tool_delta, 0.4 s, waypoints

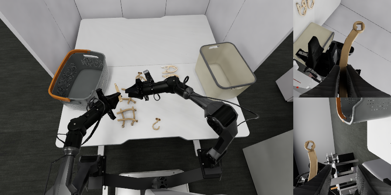R -87 698 408, -96 27 -4, 27 96 -8, 33. L -131 648 364, 63 18 76, -26 -87 42, 9. Camera 993, 0 88 48, 100 0 0

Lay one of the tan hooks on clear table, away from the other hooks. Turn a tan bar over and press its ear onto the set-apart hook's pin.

R500464493510502507501 L500500500500500500491
